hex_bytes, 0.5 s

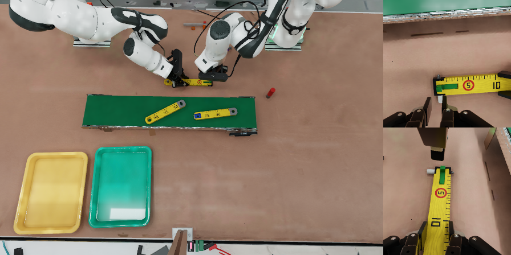R -16 1020 586, 64 76 1, 1 0 -100, 34. L 108 976 590, 1 100 8, -100 0 8, 20. Camera 1036, 1 95 32, 100 -1 0

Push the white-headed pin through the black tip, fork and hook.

7FC7FA80B8008008007257F17FB7F8800800800C65
